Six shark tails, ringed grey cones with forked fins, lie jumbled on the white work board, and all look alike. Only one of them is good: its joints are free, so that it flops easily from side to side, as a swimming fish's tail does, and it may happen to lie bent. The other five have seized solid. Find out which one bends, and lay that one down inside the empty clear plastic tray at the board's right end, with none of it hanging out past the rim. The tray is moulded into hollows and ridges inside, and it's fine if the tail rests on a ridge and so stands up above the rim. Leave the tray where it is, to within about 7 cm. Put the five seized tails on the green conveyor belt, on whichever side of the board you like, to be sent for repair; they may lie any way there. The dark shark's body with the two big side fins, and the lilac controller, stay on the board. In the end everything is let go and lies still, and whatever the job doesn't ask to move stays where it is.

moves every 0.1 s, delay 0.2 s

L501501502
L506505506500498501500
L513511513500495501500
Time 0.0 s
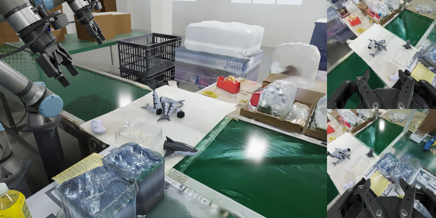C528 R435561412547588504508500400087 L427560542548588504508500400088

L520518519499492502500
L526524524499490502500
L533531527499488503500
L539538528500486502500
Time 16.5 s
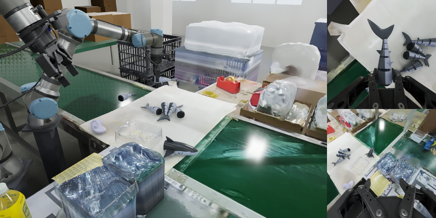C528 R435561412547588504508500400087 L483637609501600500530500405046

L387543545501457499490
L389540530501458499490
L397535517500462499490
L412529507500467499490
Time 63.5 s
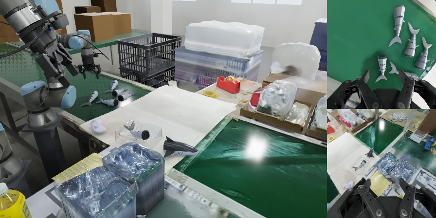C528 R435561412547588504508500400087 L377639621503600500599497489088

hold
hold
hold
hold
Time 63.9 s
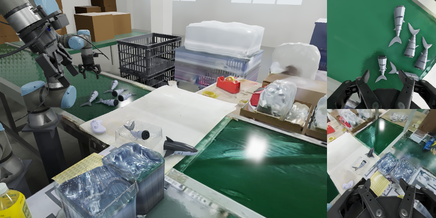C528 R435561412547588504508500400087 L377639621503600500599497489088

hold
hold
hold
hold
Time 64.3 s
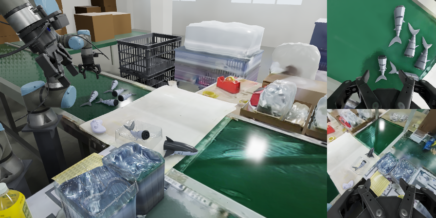C528 R435561412547588504508500400087 L377639621503600500599497489088

done
